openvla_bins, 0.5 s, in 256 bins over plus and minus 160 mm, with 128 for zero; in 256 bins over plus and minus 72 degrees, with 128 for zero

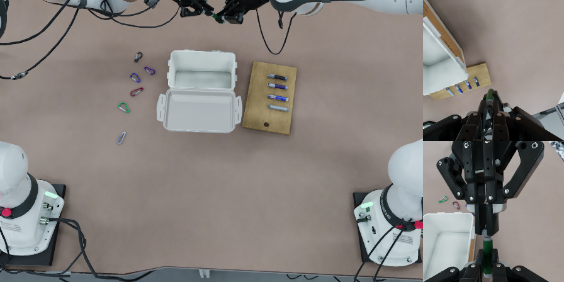R 28 -390 1173, -71 27 65, 3 -91 41, 13. L -9 -403 1146, 71 30 64, 29 -95 13, 12. Camera 1123, 1 -41 -91

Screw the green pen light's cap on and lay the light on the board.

128 128 128 128 128 128 1 128 128 128 128 128 128 0
